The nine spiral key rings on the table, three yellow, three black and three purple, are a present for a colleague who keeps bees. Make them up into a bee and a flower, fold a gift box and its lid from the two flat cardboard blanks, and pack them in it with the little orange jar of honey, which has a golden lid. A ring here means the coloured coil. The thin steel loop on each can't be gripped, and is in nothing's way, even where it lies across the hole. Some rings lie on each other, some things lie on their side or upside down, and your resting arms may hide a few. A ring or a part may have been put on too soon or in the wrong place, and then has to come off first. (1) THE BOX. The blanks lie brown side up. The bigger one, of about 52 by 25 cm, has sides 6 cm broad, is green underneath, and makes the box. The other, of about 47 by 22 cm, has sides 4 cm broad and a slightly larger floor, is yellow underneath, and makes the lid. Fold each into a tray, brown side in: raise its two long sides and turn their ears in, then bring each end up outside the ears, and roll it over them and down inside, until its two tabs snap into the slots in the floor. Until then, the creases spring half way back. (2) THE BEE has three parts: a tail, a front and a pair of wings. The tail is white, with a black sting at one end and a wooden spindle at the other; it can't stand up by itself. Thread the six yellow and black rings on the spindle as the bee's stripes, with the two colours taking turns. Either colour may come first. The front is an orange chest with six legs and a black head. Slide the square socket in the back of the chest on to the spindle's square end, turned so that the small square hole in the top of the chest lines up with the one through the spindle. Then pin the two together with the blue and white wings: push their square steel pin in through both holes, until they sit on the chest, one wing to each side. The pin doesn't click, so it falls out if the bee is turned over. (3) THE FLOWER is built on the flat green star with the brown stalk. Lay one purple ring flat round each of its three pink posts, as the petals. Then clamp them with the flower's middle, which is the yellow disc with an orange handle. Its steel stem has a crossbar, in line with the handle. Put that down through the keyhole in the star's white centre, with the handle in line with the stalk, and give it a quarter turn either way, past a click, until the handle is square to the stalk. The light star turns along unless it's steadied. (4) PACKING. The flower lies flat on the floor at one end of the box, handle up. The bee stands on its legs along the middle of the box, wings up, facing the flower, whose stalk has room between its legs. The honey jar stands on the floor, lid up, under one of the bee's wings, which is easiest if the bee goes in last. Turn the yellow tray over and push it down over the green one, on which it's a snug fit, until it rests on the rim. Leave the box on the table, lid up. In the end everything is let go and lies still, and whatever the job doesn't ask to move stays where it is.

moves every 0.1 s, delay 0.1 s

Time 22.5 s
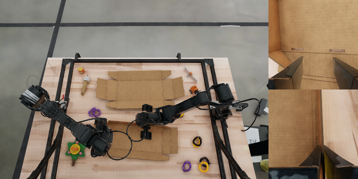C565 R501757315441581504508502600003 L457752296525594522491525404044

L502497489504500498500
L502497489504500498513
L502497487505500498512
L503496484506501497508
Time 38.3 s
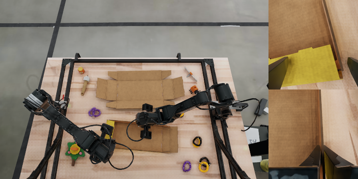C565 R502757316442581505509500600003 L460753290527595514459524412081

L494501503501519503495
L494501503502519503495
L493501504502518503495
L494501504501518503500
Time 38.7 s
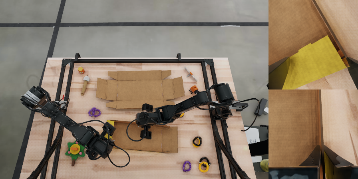C565 R502757316442581505509500600003 L459753291527596509438524425076

L494501503501519504500
L494501503501519504500
L494500504501519503500
L493500504501518503500
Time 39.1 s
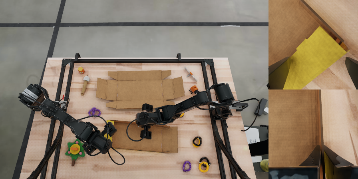C565 R502757316442581505509500600003 L457753293524597504420522444075

L497501504502518503488
L501501506503517502488
L503500506502517502483
L503500506502517502489
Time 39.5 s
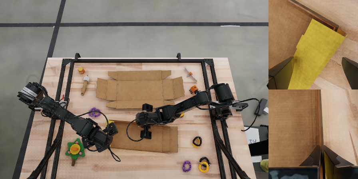C565 R502757316442581505509500600003 L458753296522597501409521465061

L504499506502517502485
L503499506503518502490
L503500507503518502485
L503500507502517502490
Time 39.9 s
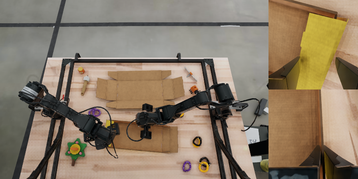C565 R502757316442581505509500600003 L459752299520598499403520489043

L501501504501510502494
L501501503501510502490
L502500504501511501490
L502500503501511501493
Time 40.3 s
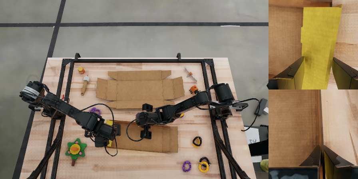C565 R502757316442581505509500600003 L460752301518598497402518505031

L500502501501505504495
L499504500501501506500
L499505499500500507495
L498506499500500507500
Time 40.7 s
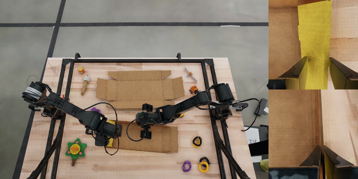C565 R502757316442581505509500600003 L461753302512599498401512509027

L498505499500500507495
L498506499501501507500
L498505499500501505492
L497505498500500504493
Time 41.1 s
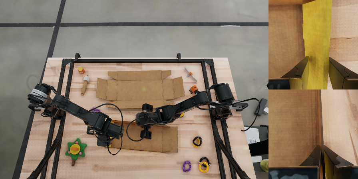C565 R502757316442581505509500600003 L460754302504600499401504510022

L497506498500500503495
L497506499
L498504499500500502500
L497505499
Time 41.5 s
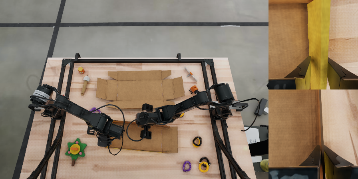C565 R502757316442581505509500600003 L460756302501600500400501510018

L497505499
L497505499
L497503498499500501482
L497502498499500501482
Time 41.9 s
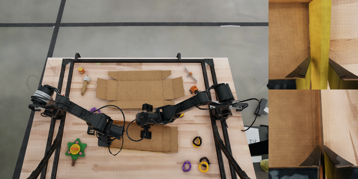C565 R502757316442581505509500600003 L459757302500600500400500510011

L498501499500500501489
L499501499500501500492
L500501498499501500492
L499501498499500500492
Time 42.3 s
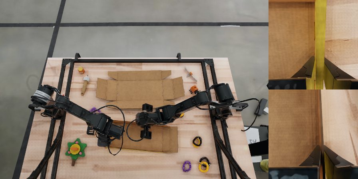C565 R502757316442581505509500600003 L459757302500600500400500509009

hold
hold
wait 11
R499500499500500500514
R499500499500500500514
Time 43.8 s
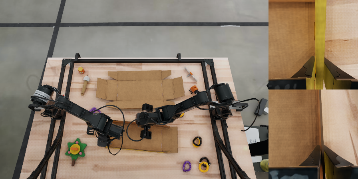C565 R502758316442581505509500600004 L459757302500600500400500509009

R499500499500500500511
R497495501
R498496501
R499498501
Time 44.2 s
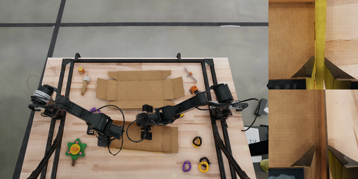C565 R502759315443582504508501600015 L459757302501600499400501509009

hold
R507493499500500497500
R515488499500501495500
R518485498499501494500
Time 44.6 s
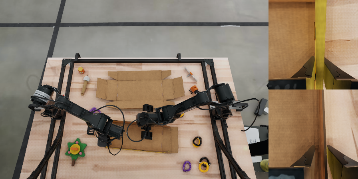C565 R505756315445584504508500600015 L459757302501600499400501509009

R519486499499501494500
R519486499499501494500
R519486498499501494500
R527492500499500492494
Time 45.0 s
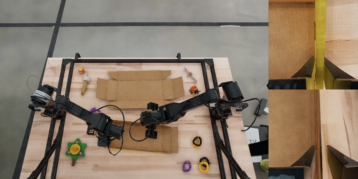C565 R512750315452588505510500599015 L459757302501600499400501509009

R535498501499500489494
R533501502499500489500
R533501502499500489500
R536501502499500489500
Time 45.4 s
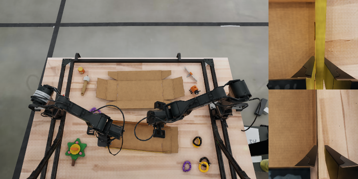C565 R525749315465594503510500600009 L459757302501600499400501509009

R534502501499500490500
R528507499499500492500
R525511498499500493500
R526514498499500493500
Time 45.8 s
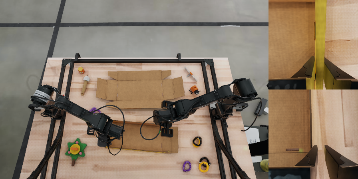C565 R537751315477597503510500600009 L459757302501600499400501509009

R526514497499500493500
R515509486499501496500
R504503474
R494499476
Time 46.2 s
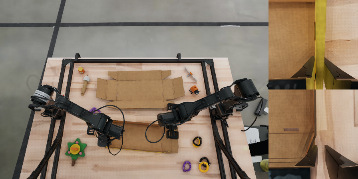C565 R543755310482598501510501599009 L459757302501600499400501509009

R490499484
R496500479
R505500469
R507500475
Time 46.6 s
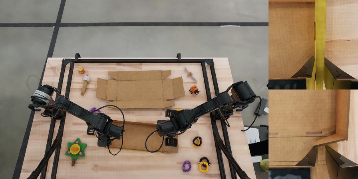C565 R542754300482598501510500600009 L459757302501600499400501509009

R507499476
R507499471
R506499475
R507500476
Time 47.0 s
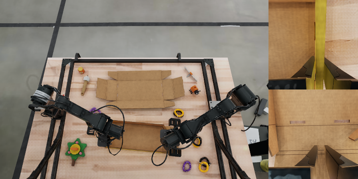C565 R545754290482598501511500599009 L459757302501600499400501509009

R508500471
R506499475
R501499483
R498500485
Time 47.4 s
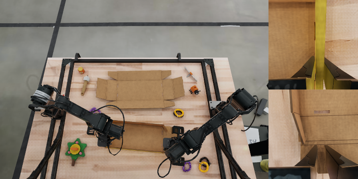C565 R547754282482598502510500599009 L459757302501600499400501509009

R497500481
R497500481
R488500491
R480501501
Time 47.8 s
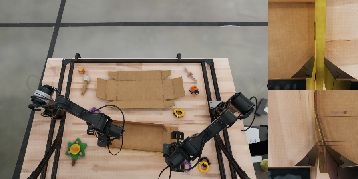C565 R545754275483598502511500599009 L459757302501600499400501509009

R485501510
R493500513
R495501514
R491500512
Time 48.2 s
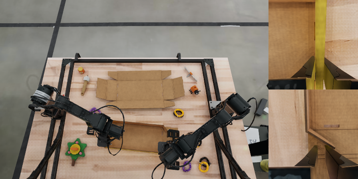C565 R540755280483598502511500599009 L459757302501600499401501510008

R493500507
R498500502
R504499502500500502500
R508497505500500504500
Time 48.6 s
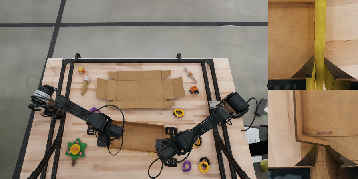C565 R539754282482598502510500599009 L459757302501600499401501510008

R510497507500500505500
R509497507500500505500
R510496507500500504500
R510496507501500504500
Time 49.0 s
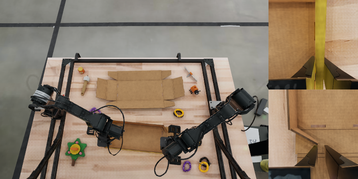C565 R543753284475597502510501600009 L459757302501600499401501510008

R510497507501500505500
R510496506500500505500
R510496507500500504500
R510496507501500504500
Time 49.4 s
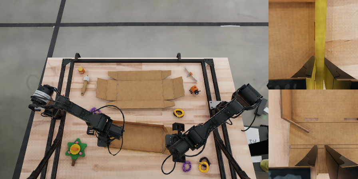C565 R547751287469595502509501600009 L459757302501600499401501510008

R510496507501501505500
R510497507501501505500
R509497507500500504500
R508497506500500503500
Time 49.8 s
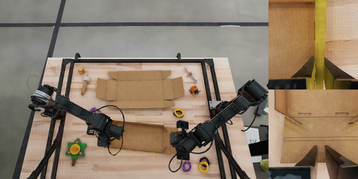C565 R550750290463593503510500600009 L459757302501600499401501510008

R507498504500500503500
R504499502
R503499502
R503498502500500501500
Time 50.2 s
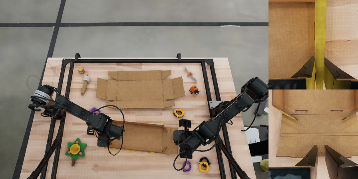C565 R552749291460592503510501600009 L459757302501600499401501510008

R504499503500500502500
R504499504
R505499504501500502500
R502499502
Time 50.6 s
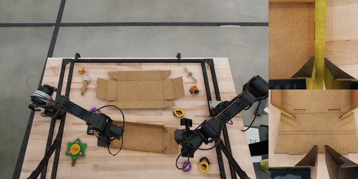C565 R554748292458591503509501600009 L459757302501600499401501510008

hold
hold
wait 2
R510505496500501507500
R520509493501502514500
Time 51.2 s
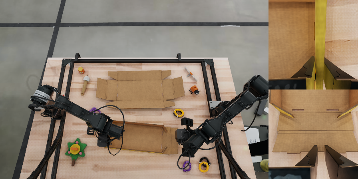C565 R555749292455589504509500600009 L459757302501600499401501510008

R515512495501501511500
R502510499501501507500
R497509501501500504500
R498510500500500504500
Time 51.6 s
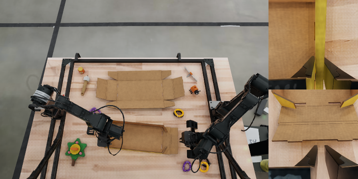C565 R558753291444583506510500599009 L459757302501600499401501510008

R496509501500501503500
R495508501500500503500
R494506501501500504500
R493506501501500504500
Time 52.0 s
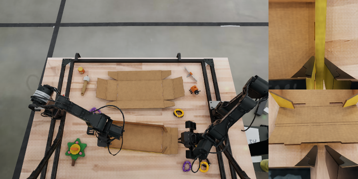C565 R556756291440580506511501599009 L459757302501600499401501510008

R492497501
R491490502
R491485502
R491484501
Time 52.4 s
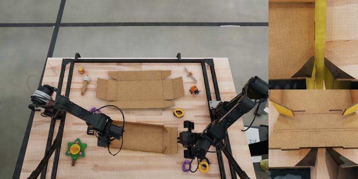C565 R553753291439579506511501599009 L459757302501600499401501510008

R490486501
R489489501
R488490501
R488489501
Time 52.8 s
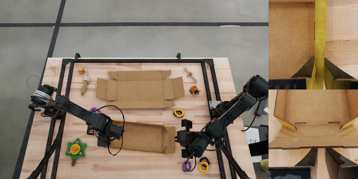C565 R549748292439579506511501599009 L459757302501600499401501510008

R492501505497505501507
R495515508495509501507
R497522510494511501519
R497521509494511501515
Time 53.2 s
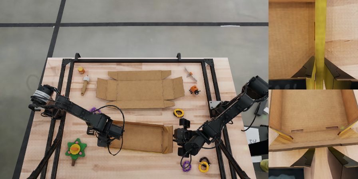C565 R546752294438578508520506598021 L459757302501600499401501510008

R498515509494511499521
R497509508493511498513
R498503506491513497517
R499500504490515497510
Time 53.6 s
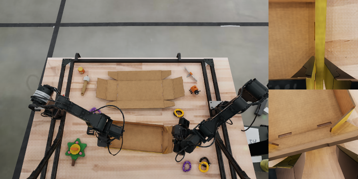C565 R546756297442581510535514592045 L459757302501600499401501510008

R499498504490516496515
R499498504490516496510
R499499502491514497511
R498499500492513498506
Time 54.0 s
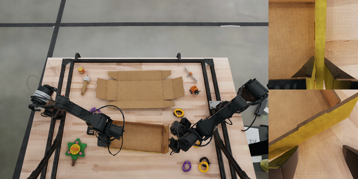C565 R545756299448585511555523580061 L459757302501600499400501510008

R498499499492513499509
R498499500492513499506
R498500500492513499509
R498499500492513498506
